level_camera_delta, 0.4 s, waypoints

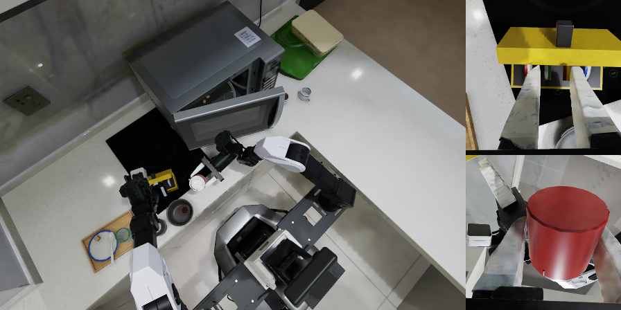R -127 812 191, -74 17 -65, 67 25 -70, 56. L -295 808 175, -22 76 61, 94 0 35, 26. Camera 926, 0 94 34, 100 0 0

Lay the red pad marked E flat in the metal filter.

R500500500500500500460 L487524465520500507491
